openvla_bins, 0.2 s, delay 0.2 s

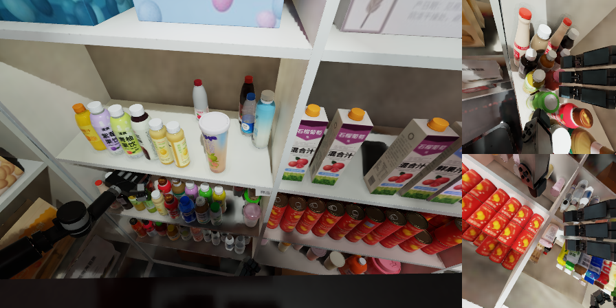R 148 458 760, 49 -58 66, 87 41 -28, 72, tips -112 -55 137, -128 -135 141, -104 -157 137, -80 -175 129. L -399 163 904, -27 68 68, -34 -73 60, 53, tips -111 62 133, -115 122 138, -92 141 134, -67 159 126. Base. Camera 951, 0 -68 -74

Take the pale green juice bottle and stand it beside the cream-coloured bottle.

128 128 128 128 128 128 159 128 128 128 128 128 128 128 128 128 128 128 128 129 127 127 128 128 128 117 128 128 128 128 128 128 128 128 128 128 128 128 128 128 128
